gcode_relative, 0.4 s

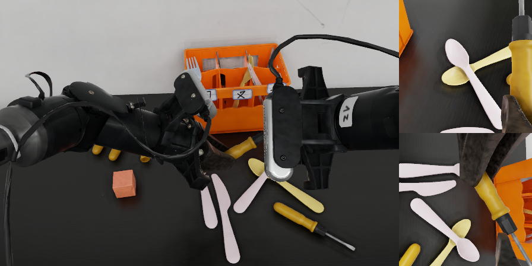R 331 -54 199, 54 44 -72, 80 0 60, 34. L 340 15 137, 16 -76 -63, -96 -28 10, 17. Camera 22 38 557, 66 2 -75, -1 -100 -4

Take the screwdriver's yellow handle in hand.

T1 G91 G1 X2.2 Y-5.0 Z12.6 A14.9 B16.4 C-19.0 S44.1
T2 G91 G1 X4.2 Y2.2 Z5.3 A-2.4 B0.9 C2.2 S0.0
